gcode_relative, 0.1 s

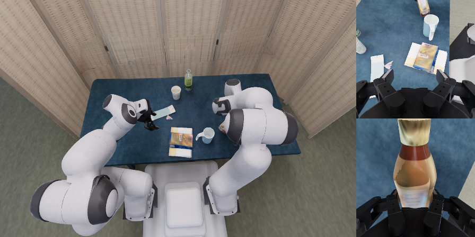R 406 -369 115, -16 -19 -97, -89 -41 23, 54. L 350 120 249, 10 -57 -82, -98 -18 0, 85. Camera -169 -1 1174, 50 -1 -87, -5 -100 -2

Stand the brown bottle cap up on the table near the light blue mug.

T1 G91 G1 X-4.6 Y0.7 Z3.0 A-3.4 B-1.0 C-2.0 S14.3
